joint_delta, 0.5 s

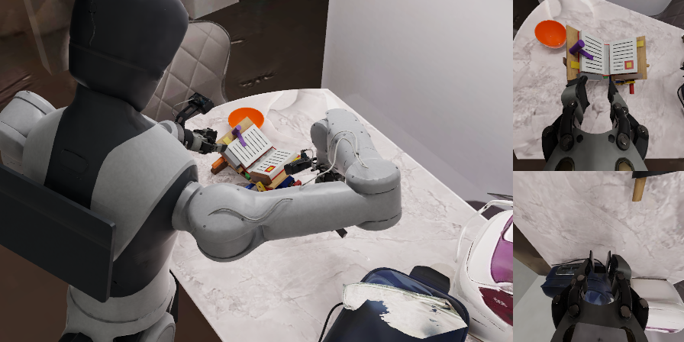R joints 21 -38 -30 -95 2 -28 77, 383 -296 157, -16 -4 -99, 92 -37 -13, 36. L joints 67 -59 -44 -128 58 43 -52, 411 43 207, 73 -35 -58, -29 -94 21, 33. Camera -613 -669 1398, 60 35 -72, 50 -87 0

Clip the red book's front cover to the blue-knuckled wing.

R544419492542645553491464 L618434417477445487536500
